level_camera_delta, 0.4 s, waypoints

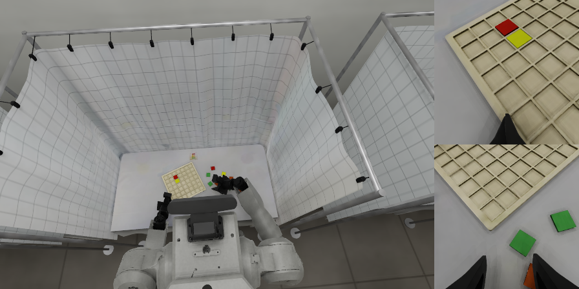R -20 1309 369, -72 67 15, 26 5 97, 43. L -291 1336 300, 7 62 78, 98 11 -17, 0. Camera 1355, 0 90 45, 100 0 0

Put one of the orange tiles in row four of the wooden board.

R630510470499544508501 L500500500
